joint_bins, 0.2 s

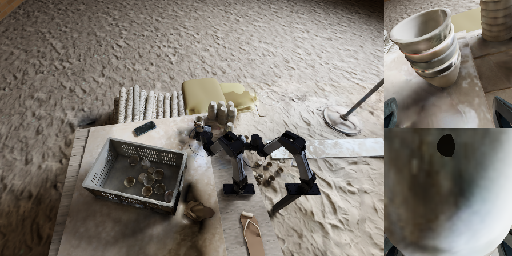R joints 44 132 57 53 -25 -10, 332 205 10, 31 89 -34, 94 -33 0, 89. L joints 37 115 43 49 26 26, 423 435 59, 93 14 -35, 6 -97 -24, 92. Camera -426 542 1255, 59 -2 -81, -2 -100 2

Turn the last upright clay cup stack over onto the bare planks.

125 118 116 130 125 127 233 123 146 145 134 125 97 226
